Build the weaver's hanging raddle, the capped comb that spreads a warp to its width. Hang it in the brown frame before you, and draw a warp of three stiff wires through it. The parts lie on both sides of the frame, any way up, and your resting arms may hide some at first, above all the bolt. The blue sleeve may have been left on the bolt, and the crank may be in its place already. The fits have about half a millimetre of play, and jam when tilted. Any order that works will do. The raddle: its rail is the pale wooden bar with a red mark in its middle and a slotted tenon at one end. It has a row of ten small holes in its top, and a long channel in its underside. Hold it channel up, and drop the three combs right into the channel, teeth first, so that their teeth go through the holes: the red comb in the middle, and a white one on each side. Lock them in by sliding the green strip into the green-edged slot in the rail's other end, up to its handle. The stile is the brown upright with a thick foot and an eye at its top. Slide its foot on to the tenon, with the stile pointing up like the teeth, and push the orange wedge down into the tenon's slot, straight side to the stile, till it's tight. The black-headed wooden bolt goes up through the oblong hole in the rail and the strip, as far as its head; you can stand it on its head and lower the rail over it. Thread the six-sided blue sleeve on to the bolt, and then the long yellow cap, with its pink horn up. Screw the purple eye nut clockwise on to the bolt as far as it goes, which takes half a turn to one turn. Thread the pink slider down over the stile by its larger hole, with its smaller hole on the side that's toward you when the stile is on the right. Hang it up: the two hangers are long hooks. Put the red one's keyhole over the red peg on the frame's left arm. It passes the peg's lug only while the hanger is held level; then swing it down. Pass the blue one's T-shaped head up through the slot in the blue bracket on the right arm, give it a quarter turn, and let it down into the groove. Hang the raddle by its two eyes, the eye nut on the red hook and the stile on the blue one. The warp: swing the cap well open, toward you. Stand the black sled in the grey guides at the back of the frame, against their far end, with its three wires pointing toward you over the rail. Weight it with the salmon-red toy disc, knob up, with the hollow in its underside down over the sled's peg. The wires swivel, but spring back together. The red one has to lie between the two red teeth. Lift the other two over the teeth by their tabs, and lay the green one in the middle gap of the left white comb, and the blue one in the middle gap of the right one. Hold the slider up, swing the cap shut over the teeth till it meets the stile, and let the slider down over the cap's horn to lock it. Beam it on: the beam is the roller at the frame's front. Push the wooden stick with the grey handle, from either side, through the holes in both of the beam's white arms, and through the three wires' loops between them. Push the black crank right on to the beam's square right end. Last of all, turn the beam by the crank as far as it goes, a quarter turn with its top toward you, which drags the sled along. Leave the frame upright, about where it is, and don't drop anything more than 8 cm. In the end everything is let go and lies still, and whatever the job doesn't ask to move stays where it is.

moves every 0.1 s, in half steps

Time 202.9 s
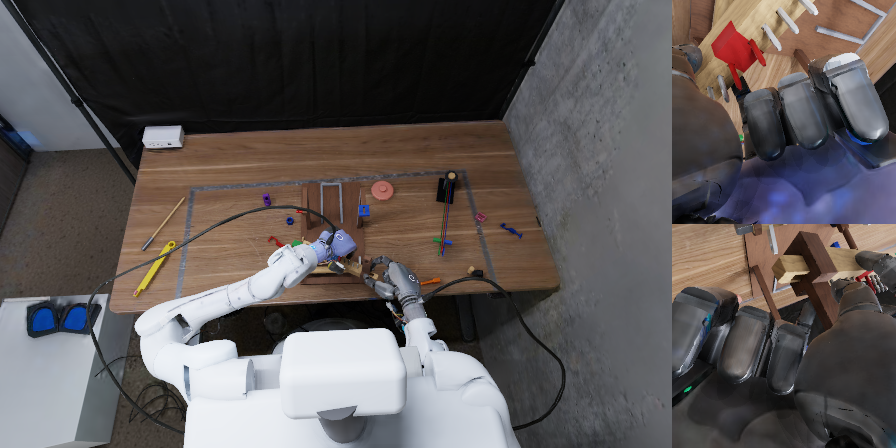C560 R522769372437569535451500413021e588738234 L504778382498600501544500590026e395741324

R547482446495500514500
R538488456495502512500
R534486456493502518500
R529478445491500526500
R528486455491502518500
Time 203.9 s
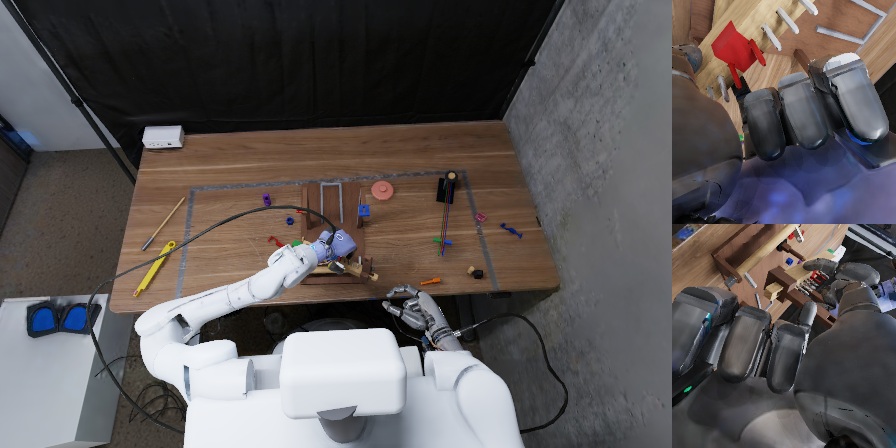C560 R532758348411538524461461417021e586703215 L504778383498600501544500590026e395741324

R512486467479500529500
R507488472477500529500
R503488476477498529500
R499488482475498529500
R497488486475498527500
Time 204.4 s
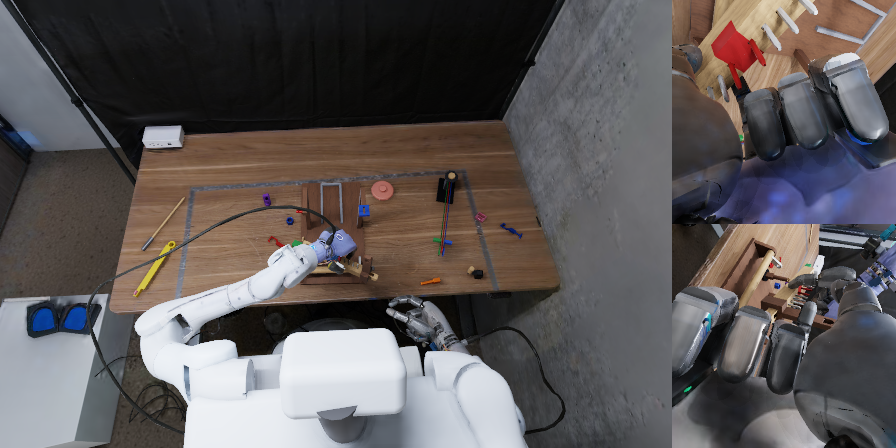C560 R533754341403516518476434428022e587695214 L504778383498600501544500590026e395741324

R492490490475498527500
R490492492475498527500e533486514
R486494495473498525500e539492520
R486498497471498525500
R484500503473498523500
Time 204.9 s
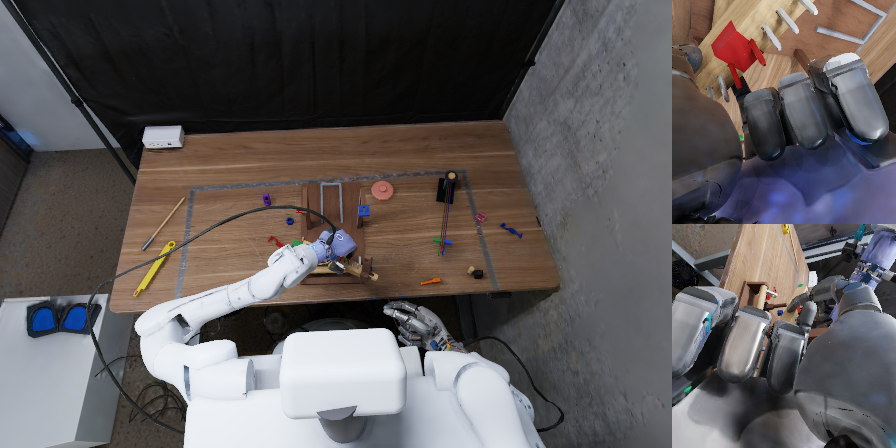C560 R530753340402494517496415448022e594694218 L504778383498600501544500590026e395741324

R482502507473498523500
R477502511471500523500
R477506513471500523500
R473510515471500521500e550534544
R473516519471502519500e552536551
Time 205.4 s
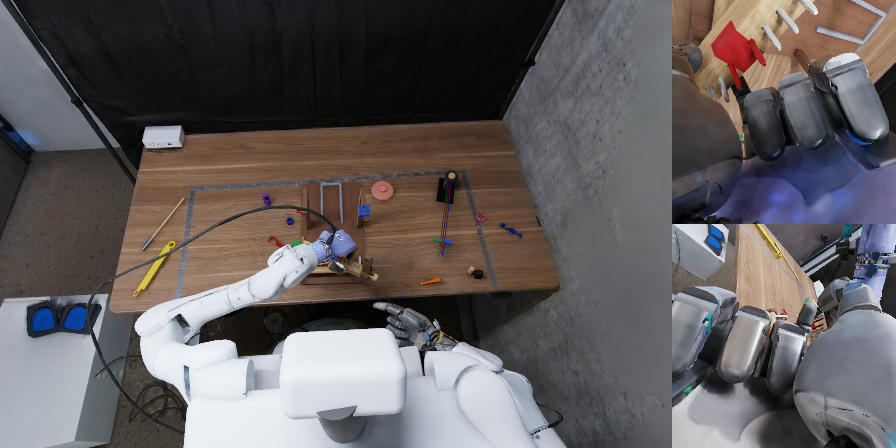C560 R524754343405478522515405473022e604702227 L504778383498600501544500590026e395741324

R469522521469502519500
R467526522469502521500
R463530524469504519500
R461536528467506518500
R454540530467506516500
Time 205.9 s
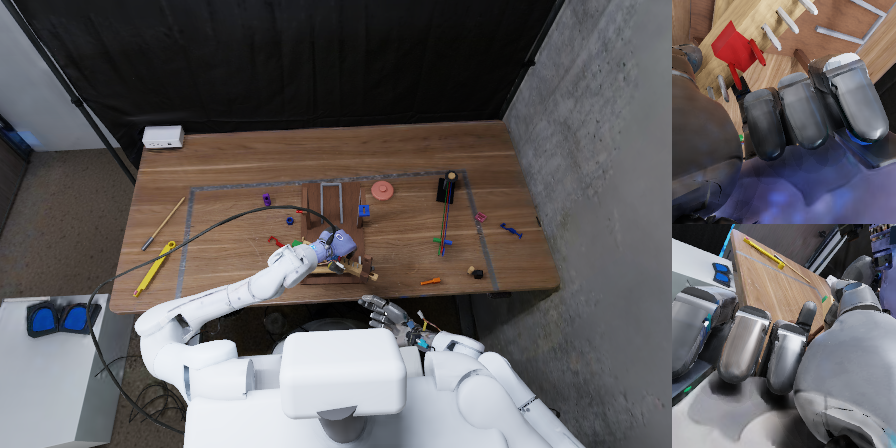C560 R515762350411470535532405500022e613715241 L504778383498600501544500590026e395741324

R454546532469508515500
R469530521482506509500
R469532519482506507500
R461544526478508507500
R459544526480508507500
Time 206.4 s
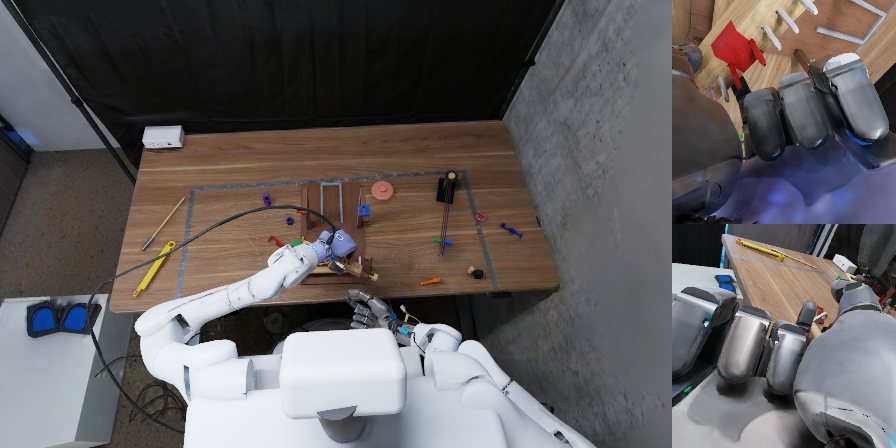C560 R506772357417472548540410517022e614729253 L504778383498600501544500590026e395741324

R459546524482508505500
R459552524482510503500
R457554526480512503500
R467534516488506503500
R469534517492506502500
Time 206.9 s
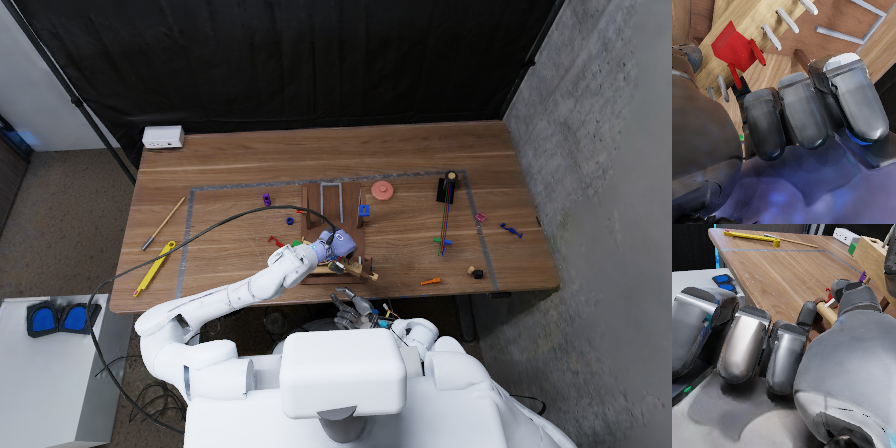C560 R497784362422478559544414526022e607743260 L504778383498600501544500590026e395741324

R467548522488512499500
R463554520486512499500
R471536513490508500500
R477532513494506498500
R479530513496506498500e479522517
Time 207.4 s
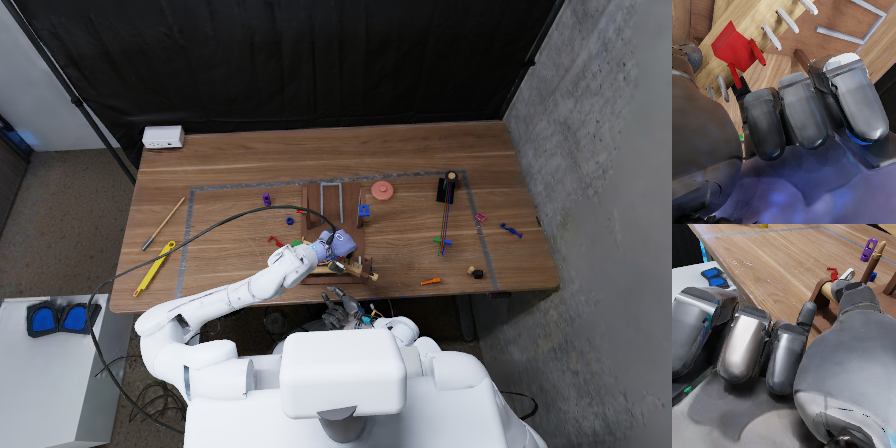C560 R491793366428484567546416529022e597753261 L504778383498600501544500590026e395741324

R481530511496506498500e485518519
R484524507496504498500
R488520507496504500500
R492514508
R494512506498502498500
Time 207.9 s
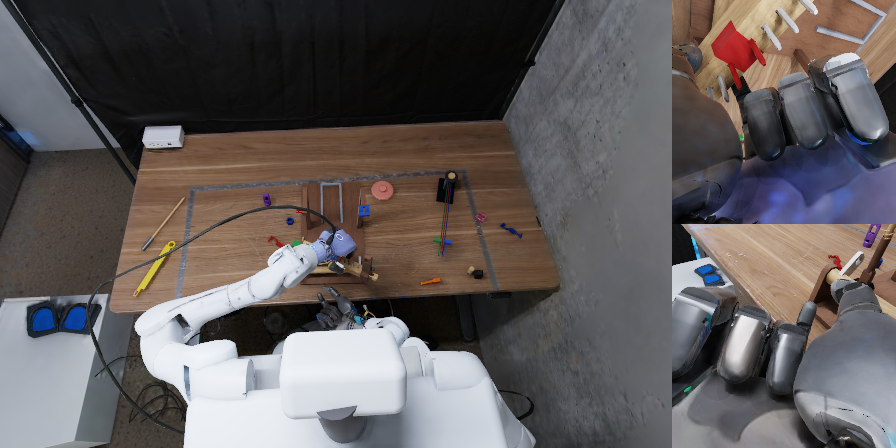C560 R488799368431487571547417530022e593756264 L504778383498600501544500590026e395741324

R494512506498504498500
R492512506
R492512506500502498500e501506518
R496506506e507502520
hold
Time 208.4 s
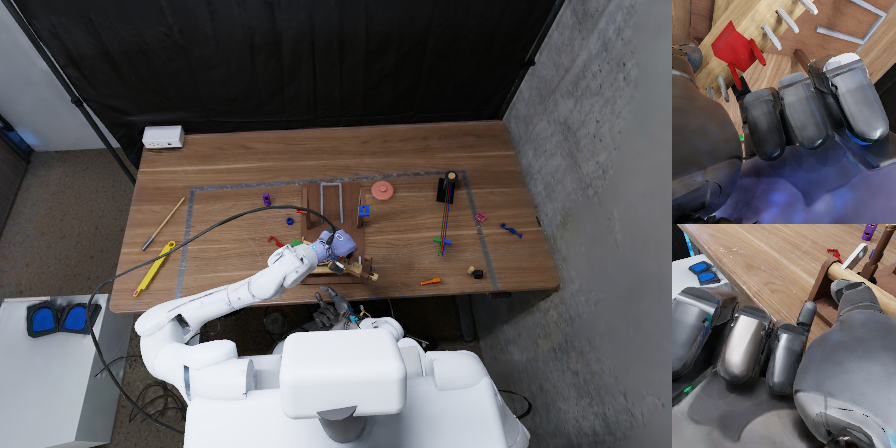C560 R486802369433489573546417530022e591758266 L504778383498600501544500590026e395741324

hold
hold
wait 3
L500480534496484500490
L501460568492470502490
L500478580498470502490
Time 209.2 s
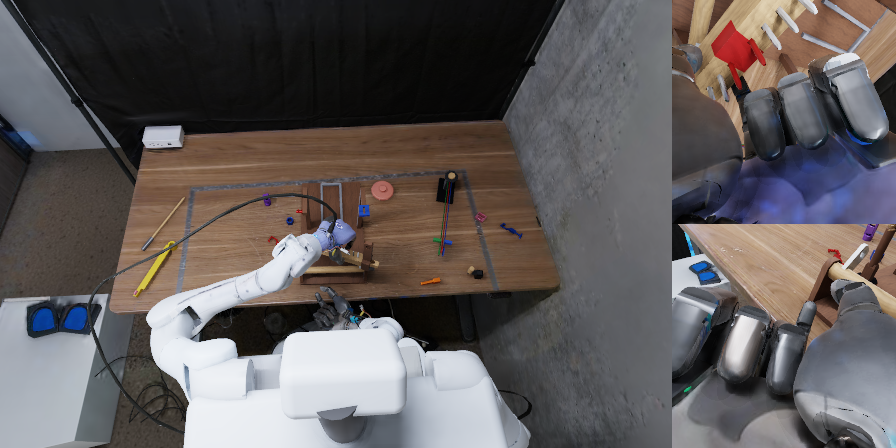C560 R486802369432489573546416530022e591758267 L504775389497600497534504594026e400742329

L497510572500476500490
L495536552498480502490e521494525
L498522532500488502490e509486522
L499522522502494502490
L497528518
